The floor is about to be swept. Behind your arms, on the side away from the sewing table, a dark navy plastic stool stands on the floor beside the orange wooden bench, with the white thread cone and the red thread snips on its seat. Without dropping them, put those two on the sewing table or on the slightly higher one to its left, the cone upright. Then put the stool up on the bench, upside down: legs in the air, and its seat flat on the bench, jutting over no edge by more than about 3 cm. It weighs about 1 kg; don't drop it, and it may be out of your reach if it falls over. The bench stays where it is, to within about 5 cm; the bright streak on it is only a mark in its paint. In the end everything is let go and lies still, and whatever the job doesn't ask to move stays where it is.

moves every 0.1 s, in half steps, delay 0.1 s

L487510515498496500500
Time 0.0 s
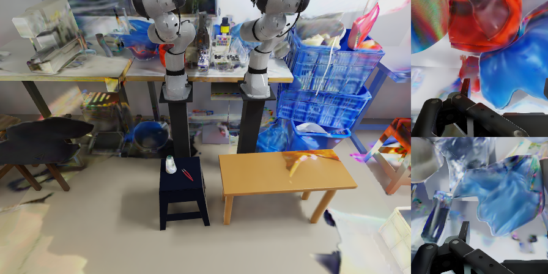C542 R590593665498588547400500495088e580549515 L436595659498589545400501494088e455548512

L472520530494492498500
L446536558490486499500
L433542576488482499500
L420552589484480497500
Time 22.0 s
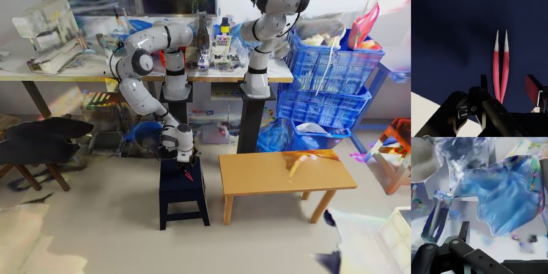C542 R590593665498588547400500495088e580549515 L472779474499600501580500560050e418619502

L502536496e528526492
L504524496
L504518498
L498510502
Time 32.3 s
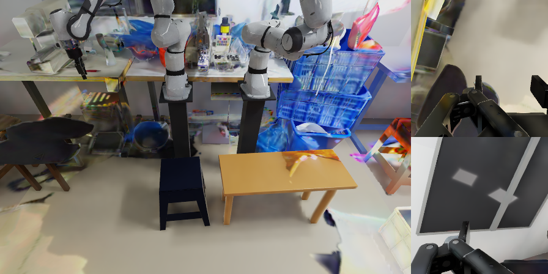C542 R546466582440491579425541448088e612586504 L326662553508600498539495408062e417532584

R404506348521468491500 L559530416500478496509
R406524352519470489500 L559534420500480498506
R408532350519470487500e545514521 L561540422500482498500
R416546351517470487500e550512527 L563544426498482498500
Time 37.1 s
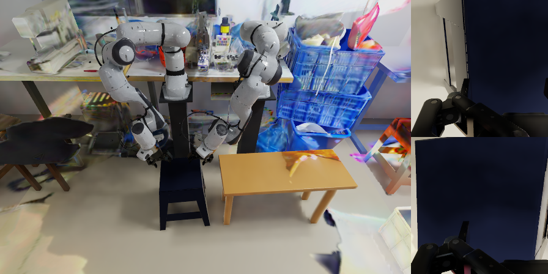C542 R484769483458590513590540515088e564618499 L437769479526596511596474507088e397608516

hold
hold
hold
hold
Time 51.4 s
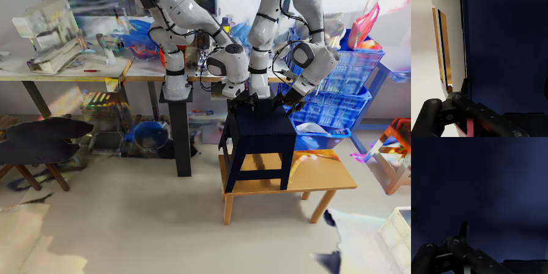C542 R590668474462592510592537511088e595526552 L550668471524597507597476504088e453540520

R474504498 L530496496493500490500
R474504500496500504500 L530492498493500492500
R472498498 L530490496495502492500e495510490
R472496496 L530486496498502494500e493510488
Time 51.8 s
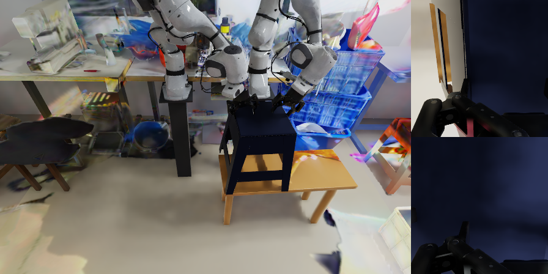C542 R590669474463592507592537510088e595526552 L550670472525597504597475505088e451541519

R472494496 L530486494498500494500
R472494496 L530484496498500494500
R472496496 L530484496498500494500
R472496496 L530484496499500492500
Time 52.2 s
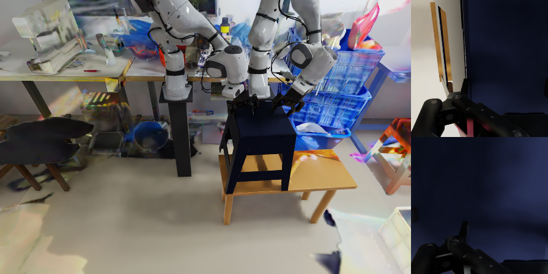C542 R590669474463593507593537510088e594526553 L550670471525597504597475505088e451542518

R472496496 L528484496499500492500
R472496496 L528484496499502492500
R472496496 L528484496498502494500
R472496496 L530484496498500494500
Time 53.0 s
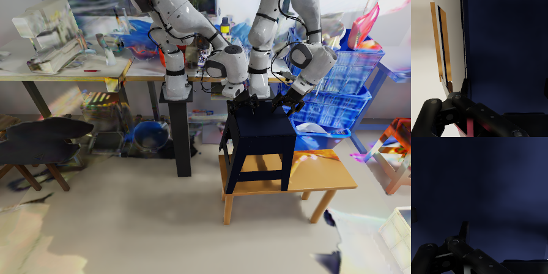C542 R590669474463593507593537510088e595526552 L550670471525597504597475505088e451542518

R473496490 L529486490497502492500
R473496486498502504500 L529486486495502492500
R473498484 L529486484496500494500e491518483
R473498486 L529488484496500494500e487522479
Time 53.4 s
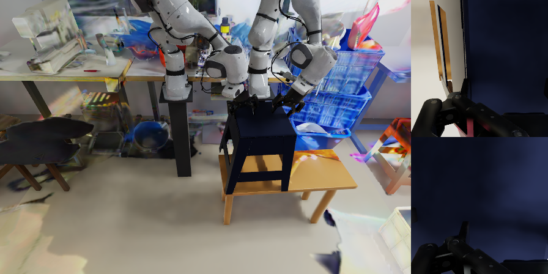C542 R590669472463593506593536509088e595526552 L550670470525597503597475506088e450543517

R473500488 L529490486497500492500
R473502492 L527492490499500492500
R476502494 L528490494497500492500
R478502493 L528492494498502494500
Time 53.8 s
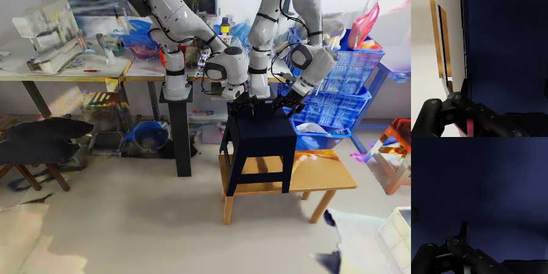C542 R590670471463593506593537509088e597527551 L550671469525597503597475506088e448545515

R478502493 L526492494498502494500e489518483
R476500496 L526490494498500494500e487518485
R476498496 L526488494499500492500
R476498496 L524488494499500492500
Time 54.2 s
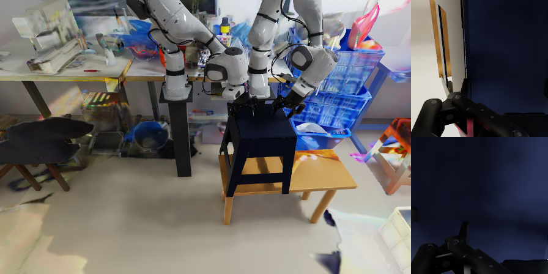C542 R591670471463593506593537509088e598527551 L550672469525597502597475506088e447546514

R476498496 L526486496500500494500
R476498496 L526486496500500494500
R476498496 L526486496500500494500
R476496496 L526486496498500494500
R476496496 L526486496498500494500
R476496496 L526486496498500494500
R476496496 L526486494498500494500
R476496496 L526486496500500494500
R476496496 L526486496500500494500
R476496496 L526486494500502494500
R476498498 L526488496498502494500
R476500500 L524490498498500494500
R476500500 L524490500498500494500
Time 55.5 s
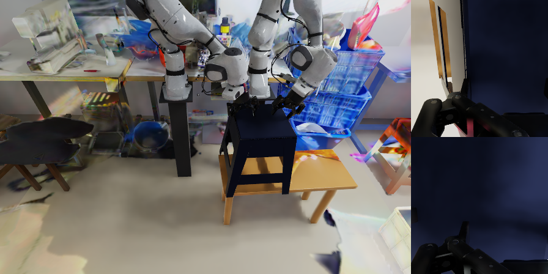C542 R591671471463593506593537509088e598527551 L550672469525597502597475506088e446547513

R476500500 L524490498500500494500e489514489
R482500499 L518490499498500494500e485516489
R488498499 L514492497499500492500
R494498498 L506494498499502492500
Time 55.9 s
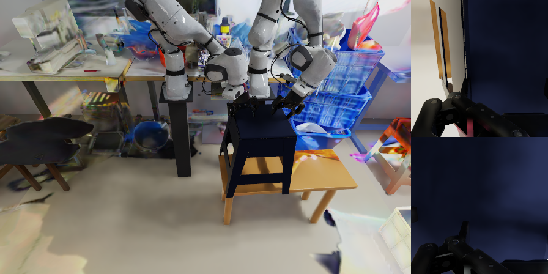C542 R590671472463593506593537509088e598527551 L550672470526597502596474506088e445548513

R498500498 L500496498
R504500500 L494500500
R510502499 L488502499
R522500501496500506500 L476500494498500494500
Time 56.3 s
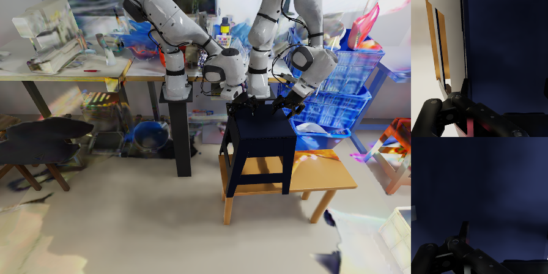C542 R592671472462592506592538509088e599528551 L549672471528596502596472505088e441549513

R528500500495500510500 L467496490499500488500
R544498501493498516500 L449494493501500478500e416520509
R552498501493500520500 L439494494502498472500
R570498501492500527500 L421494493502498464500
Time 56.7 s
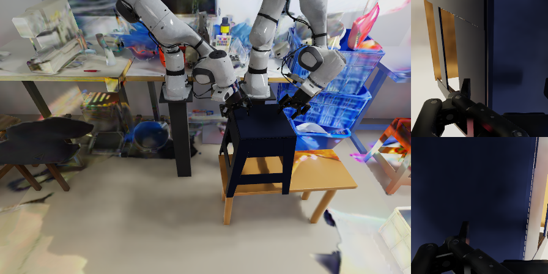C542 R600671473453588503588547508088e606530551 L540672470540591503591460505088e428553516

R584498503490498533500 L411494494501500460500
R582518503488498537500 L415506493501500458500
R574538501491500541500 L426520495501498456500
R538572496494500536500 L459556493501498460500
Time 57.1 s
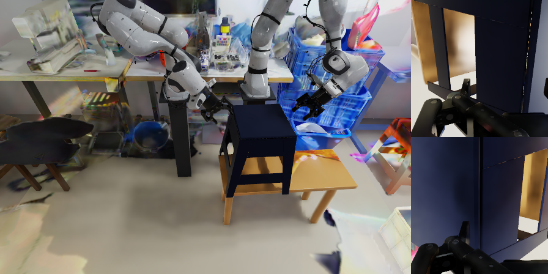C542 R617675475432574496573568506088e624540551 L523673469565575504575434504088e401571522

R515590491496502532500 L481584491502500464500e437650512
R495596492496502528500e600618490 L501602492500500470500
R497594492498500526500e588626496 L507600488500500472500
R504594496498500528500 L501600490500500472500
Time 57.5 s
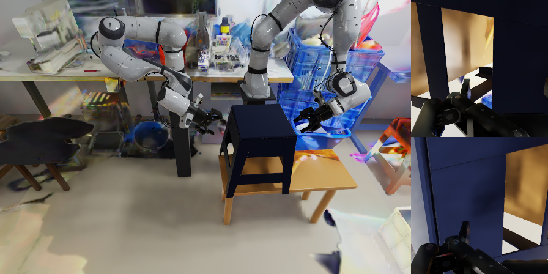C542 R617694475418557495557582504088e645563548 L522692470581558506558419503088e389602527

R502594496498500528500 L497600490500500472500
R499594492498502526500 L495598492500502472500e505628540
R499594492496502526500e530650496 L497598492500500472500e521584511
R500586494498500526500e520648505 L499592490500500474500
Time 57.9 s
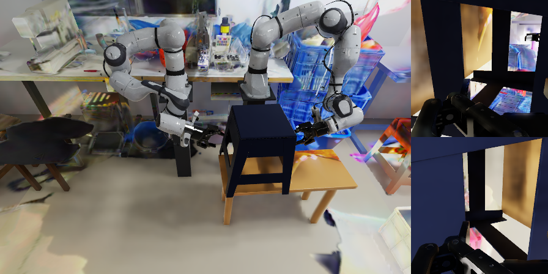C542 R616714475408539495539592503088e655591547 L522713470592540506540408502088e390627531

R504582494498498524500 L503586488500500476500
R498564494497500516500 L507572490499500482500
R491552491499504510500 L509562491499500488500e548494437
R486546493 L512552493500500494500
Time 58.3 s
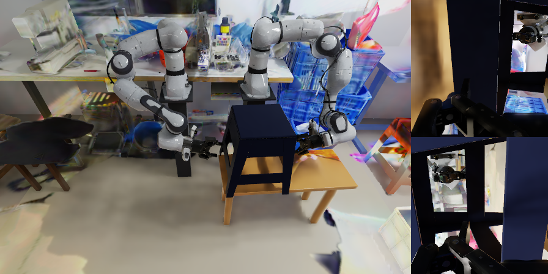C542 R615729474404527494527596502088e655614547 L525729470596527506527404501088e398631523

R486548495498500504500e486558493 L514548493500500496500
R488540499e488548501 L512540495e541500459
R490530497498498504500 L510536493498502494500e540500465
R496512494 L504518494
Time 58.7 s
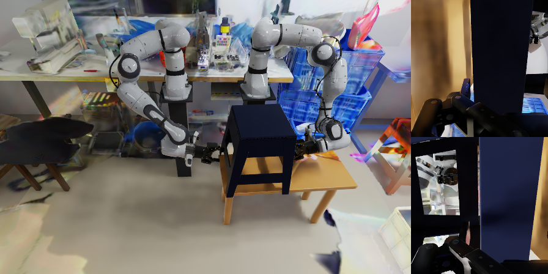C542 R612738475403525494524597502088e653623545 L528737470597525506525403501088e405631515

R500502494 L497506492
R502498496 L492496495
L492496495
L496498496
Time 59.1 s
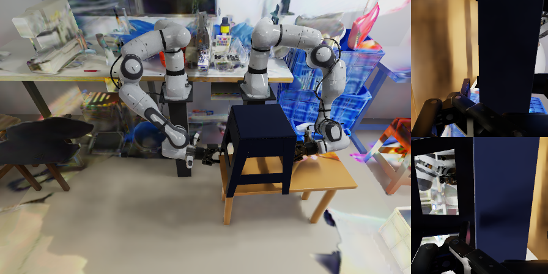C542 R612738474403524494524597502088e652625544 L528738469597524506524403502088e408631513

L496500496
L498500496
hold
hold
hold
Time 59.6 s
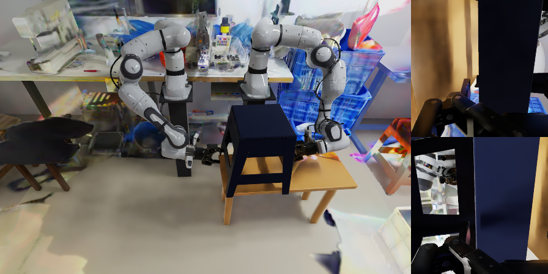C542 R612738474403524494524597502088e652625544 L528738469597524506524403502088e408631513

hold
R490500497 L510502499
R482502493500500504500 L520504497502500498500
R471506492 L528508498502500496500e533500476
R472510494500500504500 L530510496
R474508496 L528510498500500496500
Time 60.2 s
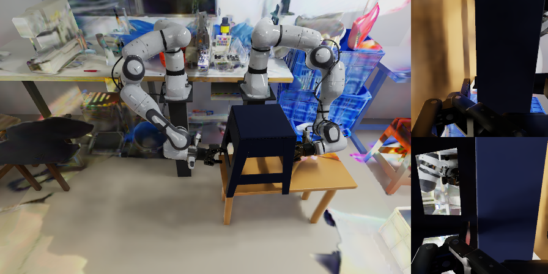C542 R607739473403521494521598502088e651627544 L532739469597522506522402501088e411632511

R474506496500500504500 L526506500
R474506498 L524506500
R474508498500500502500e491502485 L524508500500500498500e533496478
R488504499498500500460e493498486 L516504499500500498460e525494482
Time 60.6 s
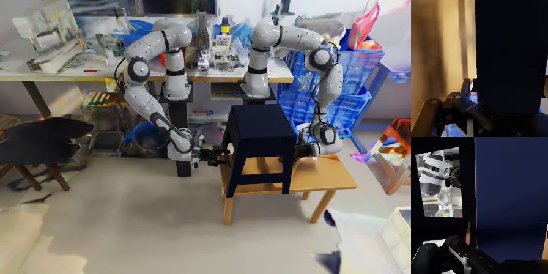C542 R602739472402519494519598502088e650628543 L538739469598520506520402501088e416632507

R496502500500502500460 L504504498500500498460
R502500500500500500460 L496500498500500500460
R502502502500500500460 L496500500500502500460
R502500502500500500460 L498500500500502500460
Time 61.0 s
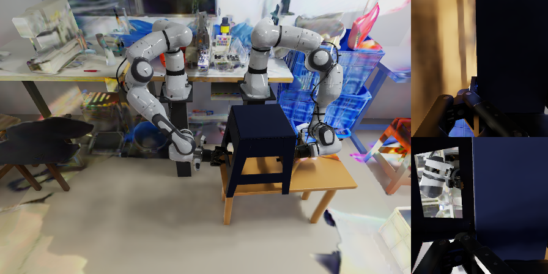C542 R601740472402519494519598501072e649628541 L538740469598519506519402501072e419632506

R502500502500500500460 L498500500500502500460
R502500502500500500460 L498500500500500500460
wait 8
R502488502 L498488500
R502474502 L498474500
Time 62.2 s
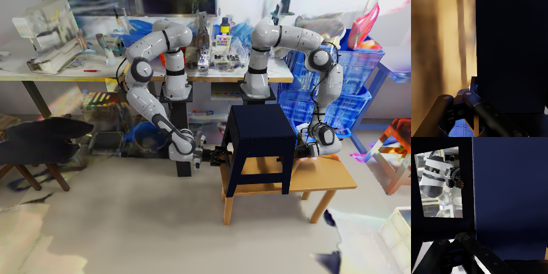C542 R601740472402519494519598501072e650626542 L538740469598519506519402501072e418630506

R502454500502500500490 L498454500
R504444496 L500444498502502500490e499438478
R502440496512500499490 L498442498510502499490e506428474
R502442498518498501490 L498442498518500501490
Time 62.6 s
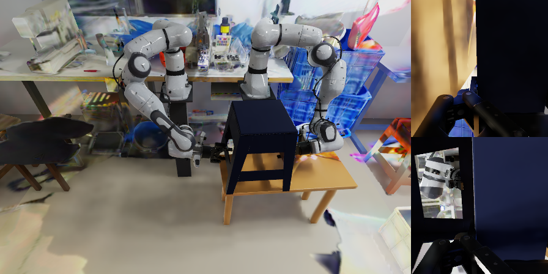C542 R601731473402519496519598505072e652619542 L538730469598519506519402498072e417623504

R504442498524498500490 L500442498524498500490
R502444500528500500490 L498444504526500502490
R502442500530500502490 L498442504530500502490
R504438500532500502490 L498438502532500502490e511430487
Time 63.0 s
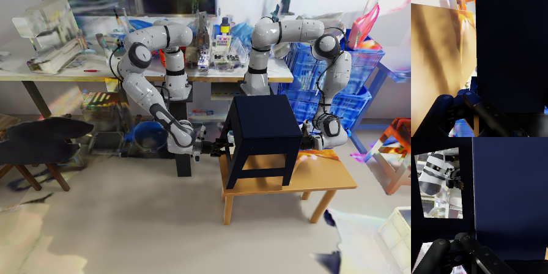C542 R601719473402518499517595525072e654609542 L538719469598519510520405478072e419610500

R504434500534500502490e507454510 L498436500534500502490e513430489
R504432500534500502490e507456514 L498436502532500502490
R504436500534500502490 L498436502534500502490
R502436502536500502490 L496438504536500502490
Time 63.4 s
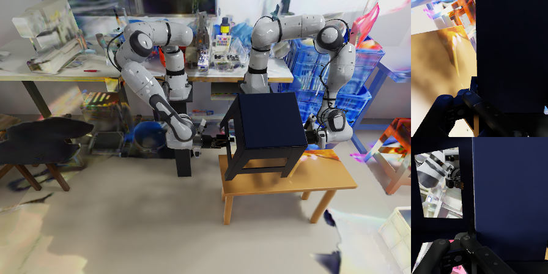C542 R601707474401516503516586549072e654600542 L538707470597517515522414454072e421598499

R502438498540500501490 L498440500540500501490
R504440498542500501490e498466502 L498442500542498501490
R504450500546500503490e500480504 L498450502546498503490
R504456502548500503490 L498456504548498503490
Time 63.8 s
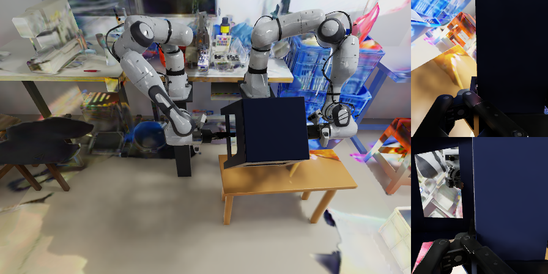C542 R601696473401512508514565574072e653593540 L538695469597513520523435428072e423589499

R504462502550500503490 L498464504550500503490e502484502
R504466498552502503490 L498470502550500501490e498496502
R502478496554502503490e497510492 L496480500552500501490
R504486498554500505490e504524500 L496486500554498501490
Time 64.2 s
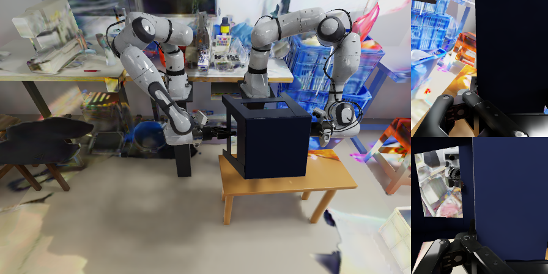C542 R601690474401506512514531594072e652593539 L538690470597506523524469408072e424586499

R506490500556500504490 L500492500556498502490
R508488499556500504490 L502492500556498502490
R506486494556500504490 L498490498556500500490e490524499
R502488494554500505490e502522502 L496490498556500500490e482528503
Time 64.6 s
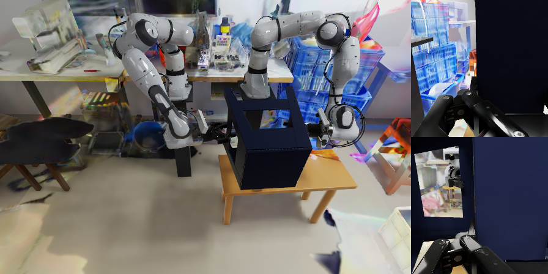C542 R601689474401498513513488598072e652597538 L538688470597499524524512404072e426589498

R504490498554500505490e511528515 L498492500556500500490
R506488498554500505490 L500490500554498501490
R508488495552500505490 L502488498552498501490
R506486494552500503490 L498490498552500501490
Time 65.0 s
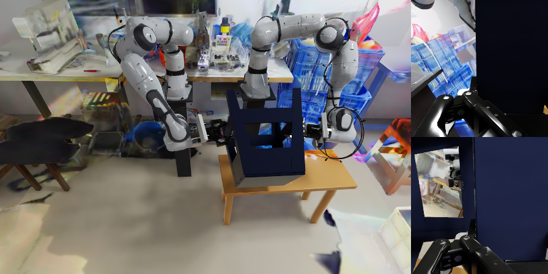C542 R601688474401490510514449585072e652601539 L538687470597491522524551417072e424593498

R502488494550500503490e507512512 L496492500550500501490e482518505
R504490498548500503490e514514525 L498492500550500501490e480518507
R506490498546498505490 L500492500546500501490
R504492498542498505490 L498492500544500501490
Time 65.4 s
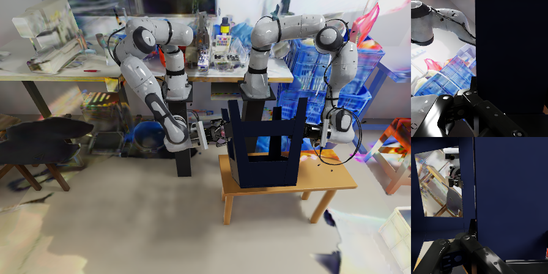C542 R601687474401485506516421559072e653602539 L538687470597485517522579443072e423595498

R504490494540500503490 L498494498540500501490
R504492494536500502490e509504517 L498496498536500500490
R504498498534500502490e514512527 L498500500534500500490e488512505
R506504498532498502490 L500504500532500500490e486518505
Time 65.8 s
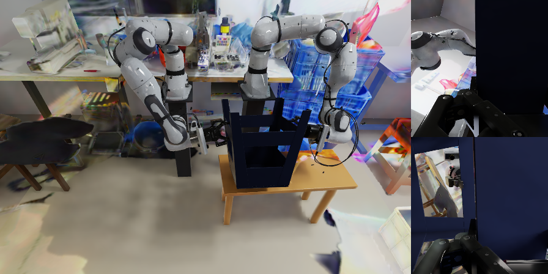C542 R601687474402482501517408535072e653603540 L538687470598483513521592467072e423596498

R504510498530498502490 L498510500530500500490
R502510494530500502490 L496512498530500500490
R503514492530500502490e505518510 L498514498530500500490
R506518496528500502490e507524518 L500520500528500500490
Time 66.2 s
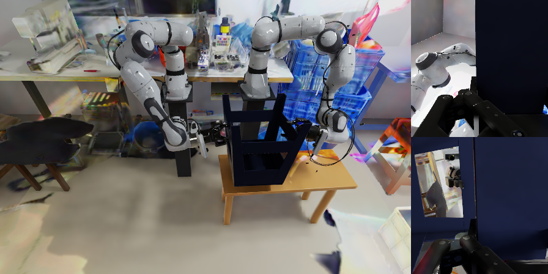C542 R601691474402481497518402512072e654606543 L538690470598482508519598489072e422600498

R506522498520498501490 L500522500520500501490
R506522498514498501490 L500524500516500499490e494530502
R504522494508500499490 L498524496508500497490e492534505
R504526494 L498528498
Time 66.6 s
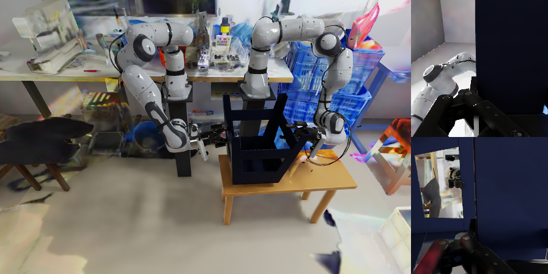C542 R601696474402481494519402501072e655611544 L538696470598481506519598501072e422604498

R504524494e498534506 L498522498
R506518498e501532510 L500516500
R506512498 L500512500
R506510498 L500510500
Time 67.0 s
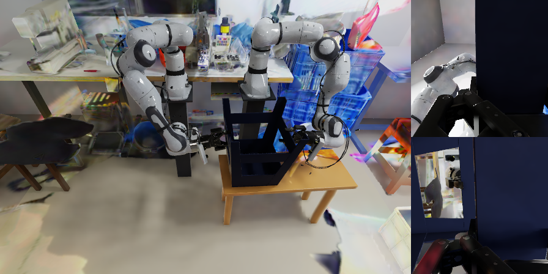C542 R601701474402481494519402501072e654616544 L538700470598482506518598501072e422609498

R504506496 L498508500
R504506496 L498506500
R504506496 L500504500
R504506496 L500504500
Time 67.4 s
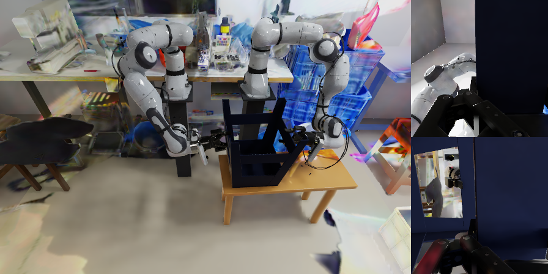C542 R601702474402481494519402501072e654617544 L538702470598481506519598501072e423611498

R504506496 L500504500
R504506496 L500504500
R504506496 L500504500
R504506496 L500504500
R504506496 L500504500
R504506496 L500504500
R504506496 L500504500
R504506496 L500504500
R504506496 L500504500
R504506496 L500504500
R504506496 L500504500
R504506496
R504504496
R504504496 L500502500
R504504496
R504502496
R504502496
R504500496502500500516 L500500500500500502516
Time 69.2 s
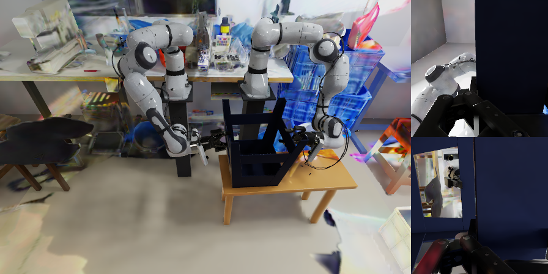C542 R601702474402480494520402501072e654617544 L538702470598480506520598501072e423611498

R504500496502500500516 L500500500500500502516
R524502496502500494516 L480502499500500506516
R538504500501500490510 L464498500501500510510
R558494504502500476500 L440488500500500524500
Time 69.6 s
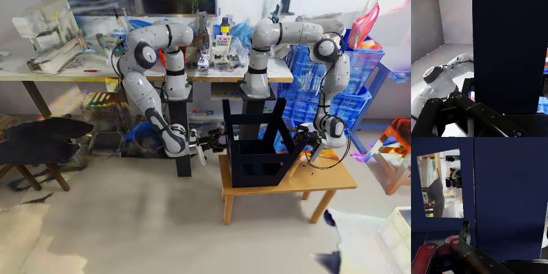C542 R606702474401484493516401501088e655613545 L533703469599484506516599501088e421605499

R569484506504500464500 L428476501496500536500
R569472506503502458500e520400531 L432464502497498540500
R554470505504502462500e512410533 L444464504499498540500
R520490501503500480500 L478484505499500522500
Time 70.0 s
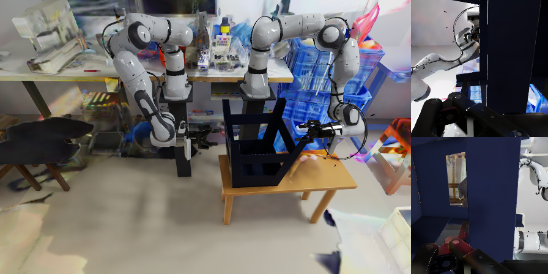C542 R622697475401512494488401499088e657601548 L518698467599511506489599499088e418587502

R496502502 L501496508500500506500e498484506
R484508495 L510506507
R492508493 L504504504
R500502496 L504494500
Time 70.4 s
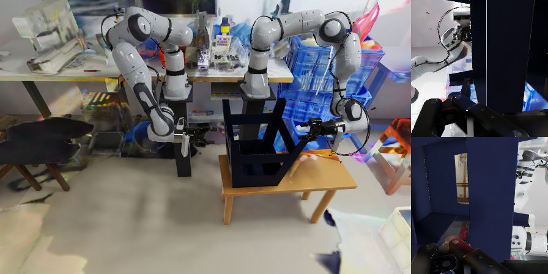C542 R622697475401514494486401499088e657597550 L517698468599513505487599500088e418581503

L508496503
R496500500 L506500504
hold
hold
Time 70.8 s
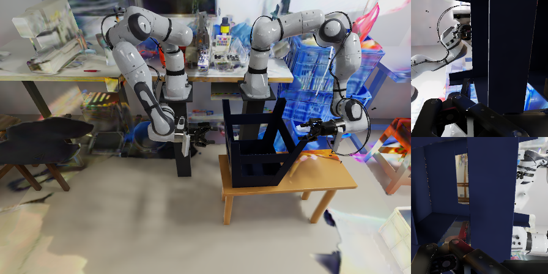C542 R621697475401514494486401499088e657597550 L518698468599514506486599499088e419581503

hold
hold
hold
hold
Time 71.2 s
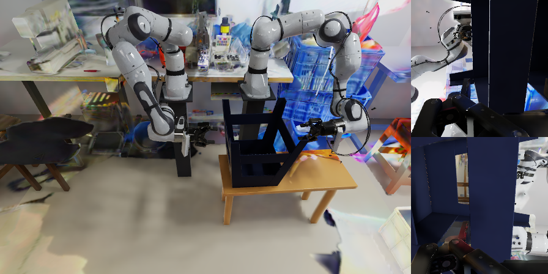C542 R622697475401514494486401499088e657597550 L518697468599514506486599499088e418581503

hold
hold
hold
hold
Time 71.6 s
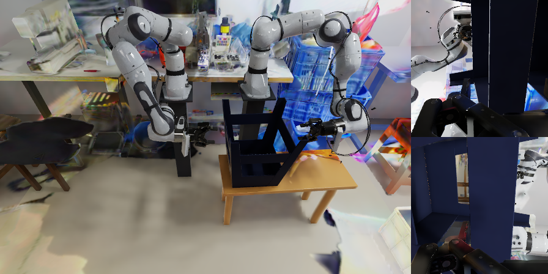C542 R621697475401514494486401499088e657597550 L518697468599514506486599499088e418581503

hold
hold
hold
hold
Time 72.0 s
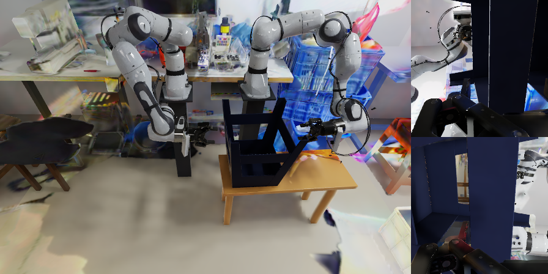C542 R622697475401514494486401499088e657597550 L518697468599514506486599499088e418581503

hold
hold
hold
hold
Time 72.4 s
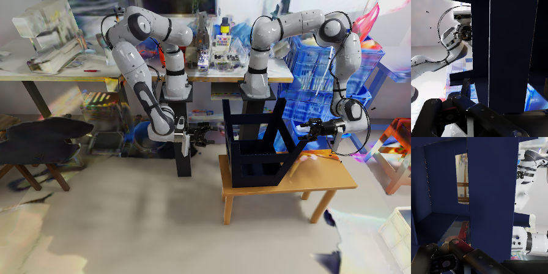C542 R621697475401514494486401499088e657597550 L518697468599514506486599499088e418581503

done
